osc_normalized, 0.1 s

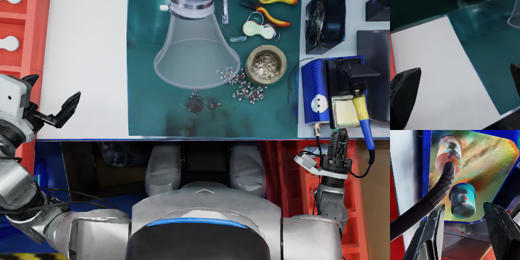R 149 -318 44, 99 -13 4, -1 20 98, 35. L 229 272 203, 71 -34 -61, -40 -91 4, 82. Camera 152 3 734, 0 3 -100, 0 -100 -3

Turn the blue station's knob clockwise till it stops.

[0.001, -0.005, 0.001, -0.110, -0.019, -0.004, 0.15, 0.000, 0.000, 0.000, 0.000, 0.000, 0.000, -1.00]
